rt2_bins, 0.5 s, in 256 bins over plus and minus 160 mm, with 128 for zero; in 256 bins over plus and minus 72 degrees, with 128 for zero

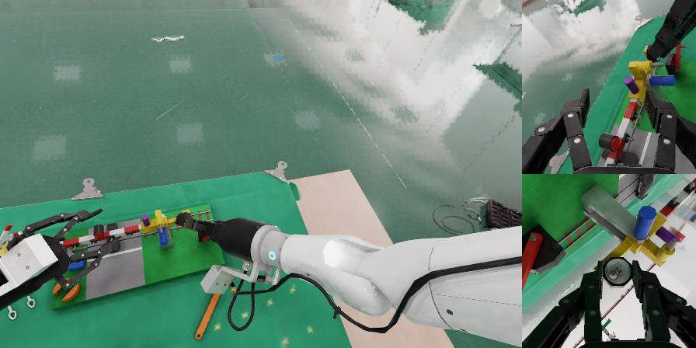R 601 -30 122, 63 56 -54, -3 71 70, 31. L 579 116 191, 61 -72 -34, -77 -43 -47, 59. Camera 231 -48 742, 59 -23 -77, -24 -97 9

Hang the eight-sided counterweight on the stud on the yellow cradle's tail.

0 127 127 129 128 128 128 124 120 169 113 162 134 114 152
